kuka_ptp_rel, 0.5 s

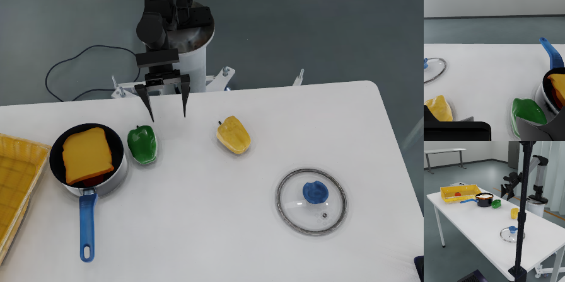R joints -17 87 43 18 -15 -5, 412 -83 105, 90 0 -43, -2 -100 -3, 74. Camera 973 -88 971, -48 10 -87, 18 98 1

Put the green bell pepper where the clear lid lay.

PTP_REL {A1 -7.90, A2 -1.37, A3 -4.03, A4 2.89, A5 -5.42, A6 -1.87}
GRIP(73.8)
